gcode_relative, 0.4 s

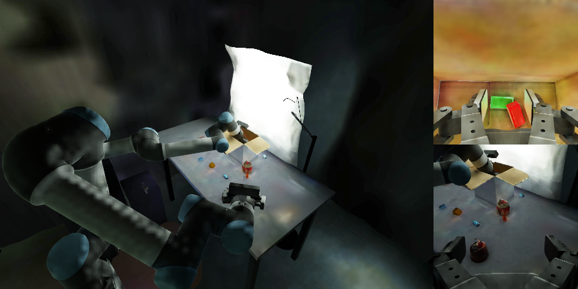R 575 -433 292, 68 61 -41, 67 -74 0, 85. L 1017 21 73, 53 -10 -84, -1 -99 12, 41. Camera 176 -805 873, 49 67 -57, 81 -59 0

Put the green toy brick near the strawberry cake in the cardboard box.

T1 G91 G1 X0.0 Y0.0 Z0.0 A0.0 B0.0 C0.0 S85.0
